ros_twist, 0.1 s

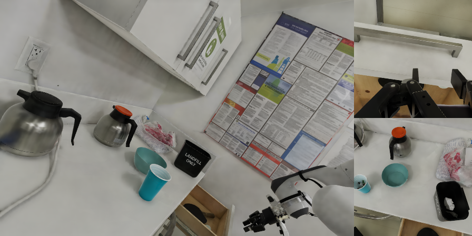R 313 -452 -2, 37 20 -91, -57 82 -5, 48. Camera 62 665 425, 70 -70 -14, -54 -65 53

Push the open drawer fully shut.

twist: {linear: {x: -0.011, y: -0.008, z: -0.091}, angular: {x: 0.10, y: -0.05, z: -0.10}}
gripper: {position: 0.008}
